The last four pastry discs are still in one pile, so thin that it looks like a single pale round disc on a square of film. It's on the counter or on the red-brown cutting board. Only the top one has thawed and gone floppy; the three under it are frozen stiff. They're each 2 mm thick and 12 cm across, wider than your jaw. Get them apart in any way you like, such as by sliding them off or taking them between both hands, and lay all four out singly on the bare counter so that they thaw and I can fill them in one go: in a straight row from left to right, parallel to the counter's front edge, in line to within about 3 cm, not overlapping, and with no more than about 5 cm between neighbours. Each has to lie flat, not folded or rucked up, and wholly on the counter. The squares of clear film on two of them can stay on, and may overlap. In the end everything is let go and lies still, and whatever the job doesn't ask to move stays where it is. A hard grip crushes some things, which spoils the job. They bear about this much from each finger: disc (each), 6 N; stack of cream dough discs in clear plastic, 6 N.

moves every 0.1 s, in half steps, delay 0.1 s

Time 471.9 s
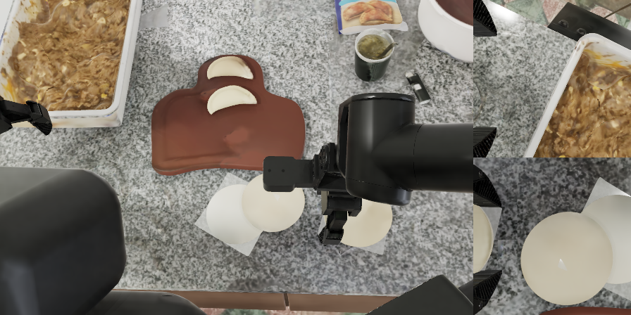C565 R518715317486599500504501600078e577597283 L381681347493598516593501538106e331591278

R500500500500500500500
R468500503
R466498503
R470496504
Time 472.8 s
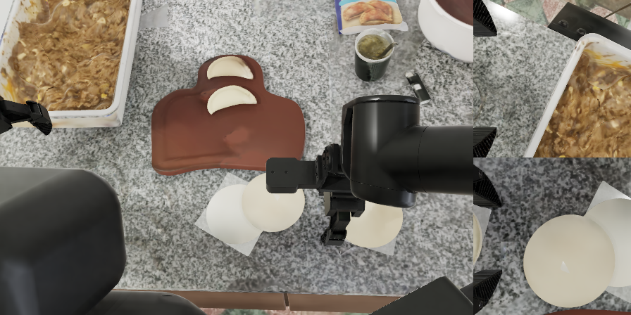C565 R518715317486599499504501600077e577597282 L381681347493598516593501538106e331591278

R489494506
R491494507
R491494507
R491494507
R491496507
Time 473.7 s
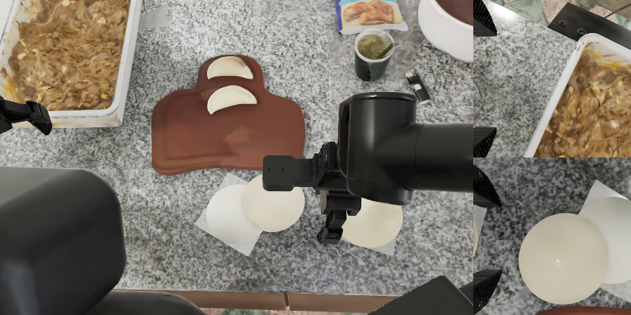C565 R516715317485599500504501600077e577597282 L381681347493598516593501538106e331591278

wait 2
R500502500
R500504500
R502504500
R502504502
R506504501
R510504499
R528504498
R543502502
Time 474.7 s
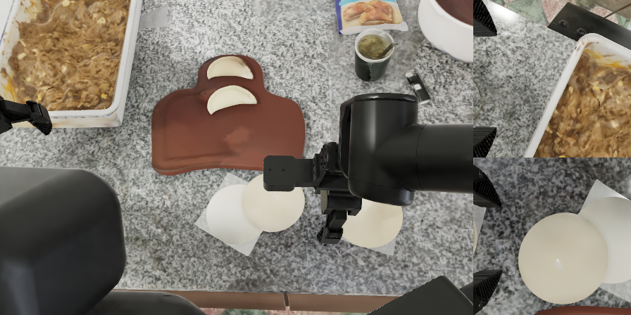C565 R517715317484599500504501600077e578597282 L381681347493598516593501538106e331591278

R551502500
R550502499
R538504496
R522504499
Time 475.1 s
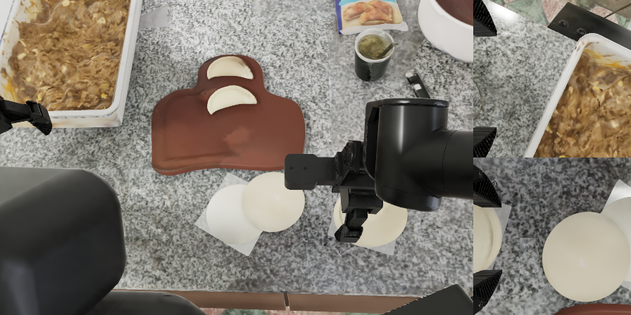C565 R525715318484599500504500600077e581595277 L381681347493598516593501538106e331591278

R510500497
R506498497
R512498498
R518500497
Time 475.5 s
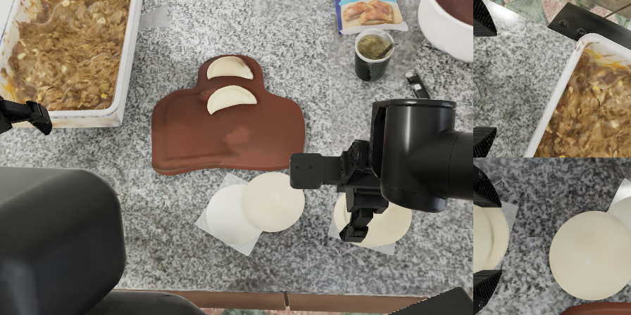C565 R527714318485599500504501600077e581594275 L381681347493598516593501538106e331591278

R526502496
R528504496
R520504497
R510504499
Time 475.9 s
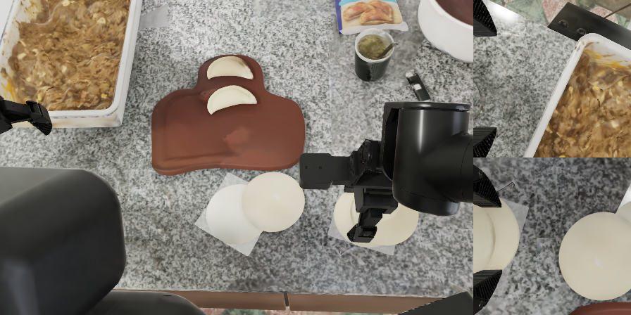C565 R530714317484599500504500600077e583594273 L381681347493598516593501538106e331591278

R506502499
R506502499
R506502499
R506504499
R504502497
R504502497
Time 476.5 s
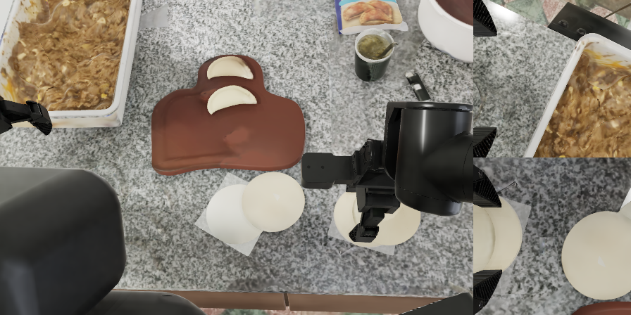C565 R531714317485599500504501600077e583594272 L381681347493598516593501538106e331591278

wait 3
R498496498
R494490499
R478484501
R464480503
R453486509
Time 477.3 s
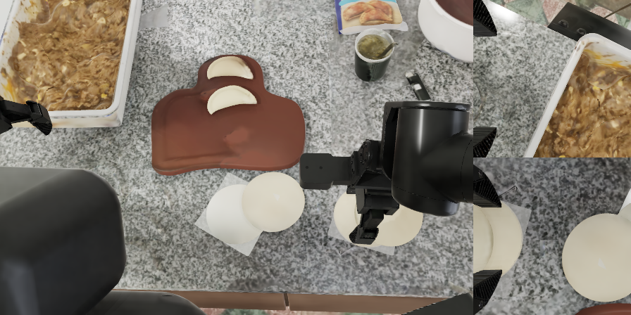C565 R530713316486599499505502600077e582594273 L381681347493598516593501538106e331591278

R449492510
R456502505
R462508504
R476510504
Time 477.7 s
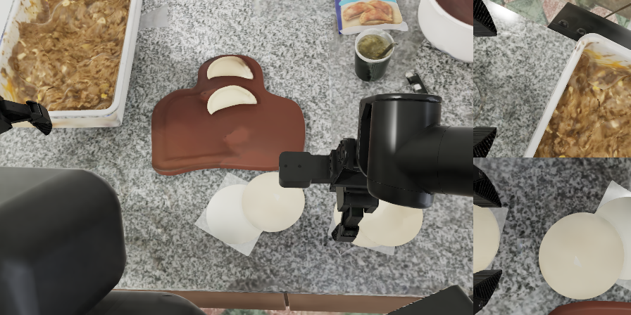C565 R522713317486599500505501600077e580595278 L381681347493598516593501538106e331591278

R484510504
R490508503
R490504503
R493502505
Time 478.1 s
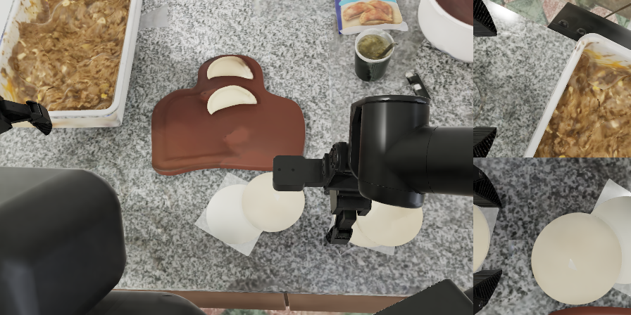C565 R521715317486599500505501600077e578596280 L381681347493598516593501538106e331591278

R493502505
R492504503
R494504501
R496504501
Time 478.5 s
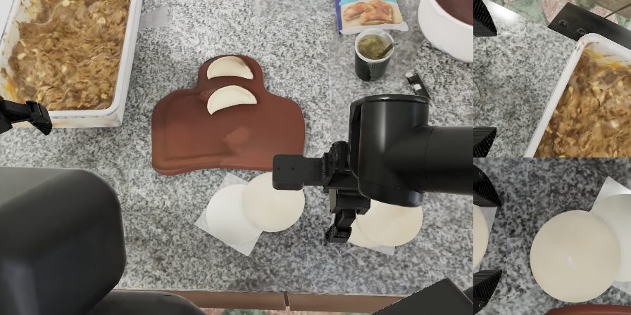C565 R520715318485599500505501600078e578596281 L381681347493598516593501538106e331591278

R496504499
R496504499
R496504499
R496504499
R496504499
R496504499
R496504499
R496504499
R496504499
R496504499
R496504499
R496504499
R496500499
R496496499
R498496498
hold
R502498502
R508498501
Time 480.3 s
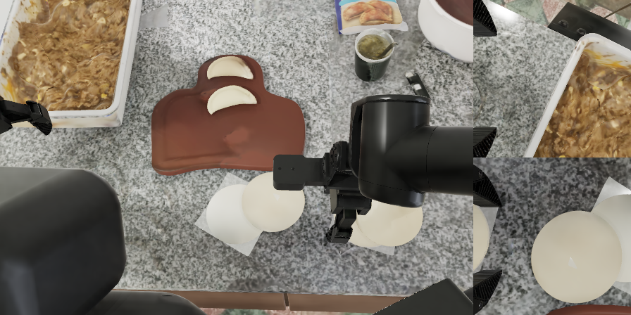C565 R521715318485599500505501600078e579596280 L381681347493598516593501538106e331591278

R516498502
R520498501
R520498501
R516498502
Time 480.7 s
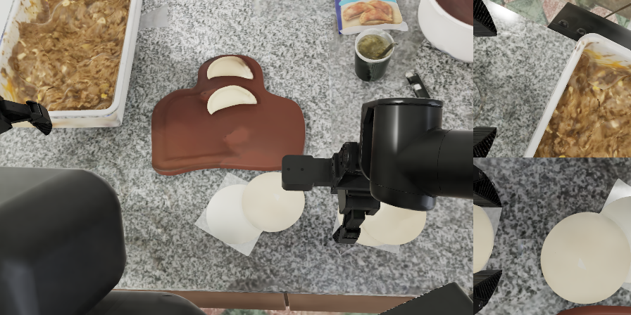C565 R524715317485599500504501600078e580595278 L381681347493598516593501538106e331591278

R509498503
R505498503
R499494504
R495492505
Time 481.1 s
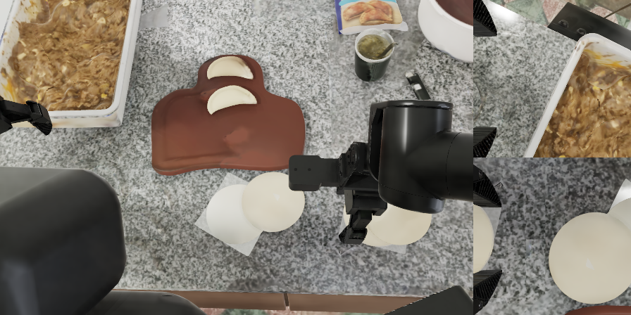C565 R526715317485599500505501600078e581595276 L381681347493598516593501538106e331591278

R503492504
R512494502
R522498501
R529500502
